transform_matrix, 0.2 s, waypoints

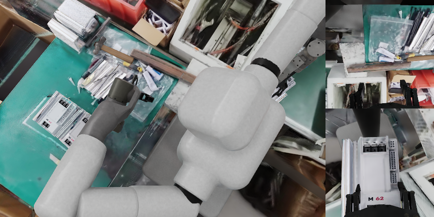R -83 -332 220, 20 54 -82, 94 -33 1, 67. L 304 -2 358, 3 -30 -95, 99 12 0, 71. Camera 71 205 1414, 13 -19 -97, -84 -55 0
right matrix: 0.263 0.945 0.197 -0.083 0.778 -0.328 0.535 -0.332 0.570 0.013 -0.821 0.220; gripper: 0.067
left matrix: -0.115 0.993 0.035 0.304 0.946 0.120 -0.301 -0.002 -0.303 -0.002 -0.953 0.358; gripper: 0.071

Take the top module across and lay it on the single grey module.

right matrix: 0.267 0.945 0.187 -0.106 0.780 -0.326 0.535 -0.353 0.567 0.003 -0.824 0.212; gripper: 0.026
left matrix: -0.114 0.993 0.034 0.304 0.947 0.119 -0.300 -0.003 -0.302 -0.002 -0.953 0.359; gripper: 0.072
